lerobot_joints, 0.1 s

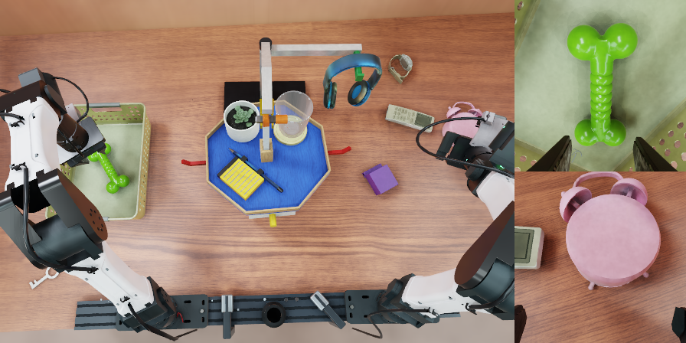R joints -33 96 48 -1 -9 -11, 355 -461 75, 62 -24 -75, -35 -94 1, 93. L joints 25 115 95 -70 1 -8, 347 411 104, 0 -1 -100, 54 -84 1, 39. Camera 33 31 895, 32 0 -95, -2 -100 -1
{"right_j1.pos": -33.2, "right_j2.pos": 96.4, "right_j3.pos": 47.7, "right_j4.pos": -1.1, "right_j5.pos": -8.8, "right_j6.pos": -10.6, "right_grip.pos": 100, "left_j1.pos": 24.5, "left_j2.pos": 115.0, "left_j3.pos": 94.8, "left_j4.pos": -69.7, "left_j5.pos": 0.5, "left_j6.pos": -7.6, "left_grip.pos": 42}

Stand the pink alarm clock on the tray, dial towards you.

{"right_j1.pos": -33.5, "right_j2.pos": 98.0, "right_j3.pos": 50.0, "right_j4.pos": 1.6, "right_j5.pos": -8.9, "right_j6.pos": -9.4, "right_grip.pos": 100, "left_j1.pos": 24.5, "left_j2.pos": 115.0, "left_j3.pos": 94.8, "left_j4.pos": -69.7, "left_j5.pos": 0.5, "left_j6.pos": -7.6, "left_grip.pos": 43}
